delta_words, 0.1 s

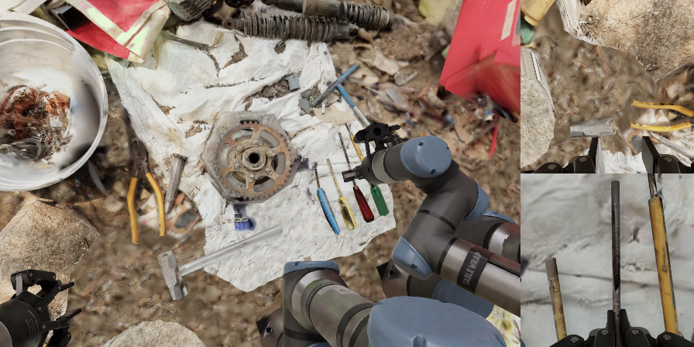R 417 877 110, 0 100 0, 97 0 26, 7. L -194 651 -136, 25 96 9, -27 -2 96, 42. Camera 899, 19 98 12, 98 -19 0

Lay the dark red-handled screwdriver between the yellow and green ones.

R down 2 tipaway 0 close 7 L right 0 tipaway 0 open 1
